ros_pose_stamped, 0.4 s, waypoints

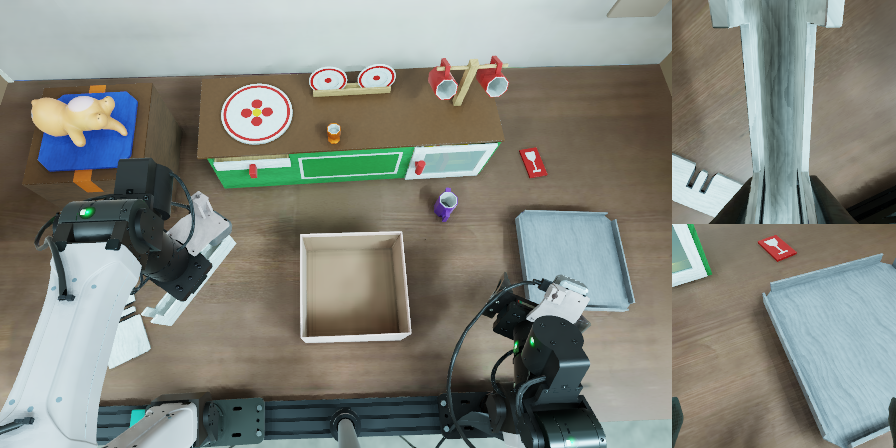R 188 -306 119, 79 -35 -50, -42 -91 -3, 94. L 226 253 162, 4 0 -100, -59 -81 -2, 22. Camera 68 28 791, 35 -1 -94, -3 -100 0
right_pose: {position: {x: 0.1882, y: -0.3060, z: 0.1191}, orientation: {x: 0.844, y: -0.195, z: 0.490, w: 0.096}}
right_gripper: {position: 0.0936}
left_pose: {position: {x: 0.2260, y: 0.2534, z: 0.1625}, orientation: {x: -0.951, y: 0.309, z: -0.018, w: 0.006}}
left_gripper: {position: 0.0219}

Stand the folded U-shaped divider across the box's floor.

right_pose: {position: {x: 0.1882, y: -0.3060, z: 0.1192}, orientation: {x: 0.844, y: -0.195, z: 0.491, w: 0.096}}
left_pose: {position: {x: 0.2239, y: 0.1089, z: 0.2147}, orientation: {x: -0.896, y: 0.443, z: -0.021, w: 0.002}}
left_gripper: {position: 0.0116}
